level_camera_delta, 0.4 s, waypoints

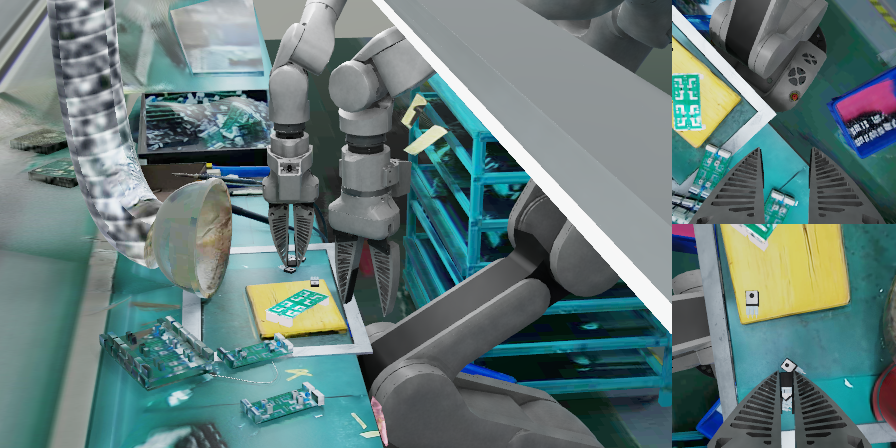R -82 794 1878, 0 100 0, -100 0 -3, 14. L 47 698 1492, 1 100 1, 81 -1 -58, 63. Camera 815, 0 36 93, 100 0 0

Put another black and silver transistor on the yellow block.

R500474500500500501497 L500500500500501500501
